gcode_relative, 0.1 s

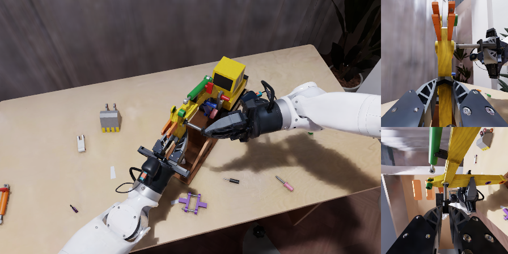R 414 -66 241, -2 100 0, -1 0 -100, 12. L 474 -6 167, 70 -67 26, -69 -72 1, 20. Camera 84 62 819, 52 -12 -84, -23 -97 0

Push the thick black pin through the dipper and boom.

T1 G91 G1 X0.7 Y0.6 Z-0.5 A0.0 B0.0 C0.0 S0.0
T2 G91 G1 X0.0 Y0.0 Z0.0 A0.0 B0.0 C0.0 S0.0
